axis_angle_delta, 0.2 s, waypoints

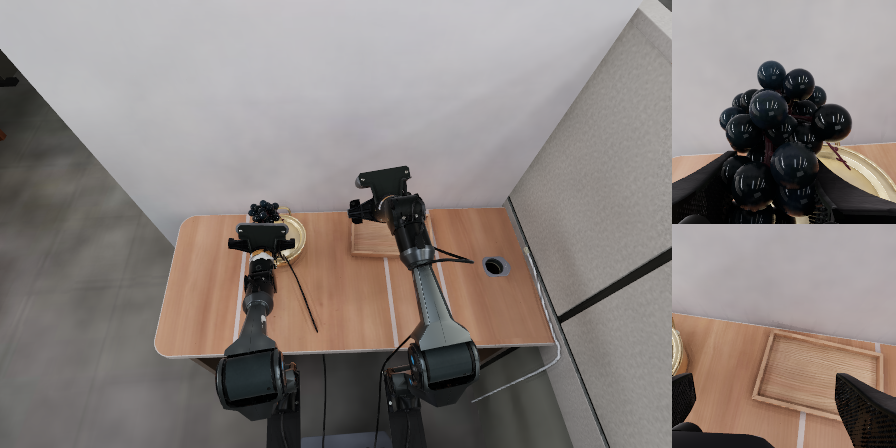R 363 -85 291, 63 11 -77, 17 -98 0, 94. L 373 210 183, 92 14 -37, 9 -98 -16, 43. Camera -139 18 981, 55 -1 -84, -1 -100 0

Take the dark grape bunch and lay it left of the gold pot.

right rotation: 0.14 -0.99 0.00 0.2; gripper: 9.5
left position: -0.5 3.9 0.0; rotation: -0.37 0.45 0.81 8.4; gripper: 0.0
